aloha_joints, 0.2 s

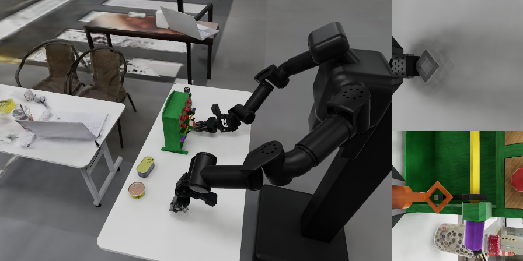R joints -45 -20 99 -58 -77 -29 -40, 590 -107 36, 94 4 -33, 4 -100 -1, 26. L joints -68 48 -97 -56 -71 -34 -18, 560 410 39, 41 6 -91, -13 99 0, 28. Camera 330 950 1042, 17 -70 -69, -97 -24 0
[-1.192, 0.832, -1.690, -0.976, -1.235, -0.597, -0.322, 0.26, -0.792, -0.354, 1.728, -1.011, -1.341, -0.502, -0.705, 0.24]

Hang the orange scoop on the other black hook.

[-1.192, 0.832, -1.690, -0.976, -1.235, -0.597, -0.322, 0.00, -0.782, -0.323, 1.720, -0.951, -1.352, -0.507, -0.675, 0.00]
